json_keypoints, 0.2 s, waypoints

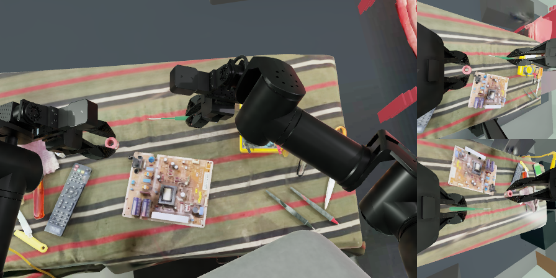R 480 25 59, 7 46 -88, 99 -15 0, 10. L 443 212 67, -5 -50 -87, -100 10 0, 26. Camera 173 28 994, 25 -4 -97, -16 -99 0
{"right": {"points": [471.3, -31.2, 165.2, 465.0, 26.9, 59.3, 494.6, 22.3, 59.2]}, "left": {"points": [448.6, 272.2, 171.2, 420.2, 214.7, 67.1, 466.1, 210.3, 67.3]}}

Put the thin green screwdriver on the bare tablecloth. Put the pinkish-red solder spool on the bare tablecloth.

{"right": {"points": [528.6, -44.4, 164.3, 526.5, 13.0, 58.4, 546.3, 10.0, 58.3]}, "left": {"points": [484.7, 293.1, 168.8, 461.0, 234.9, 64.9, 498.1, 231.5, 65.0]}}
